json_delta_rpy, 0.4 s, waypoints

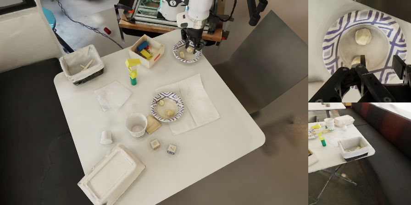R 289 137 62, 1 1 -100, 54 84 1, 49. Camera 1040 103 890, -44 -9 -89, -20 98 0

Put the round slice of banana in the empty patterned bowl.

{"arm": {"position": {"x": 163.9, "y": -27.2, "z": 17.7}, "rotation": {"roll": -0.6, "pitch": 0.5, "yaw": 24.2}, "grip": 0.54}}
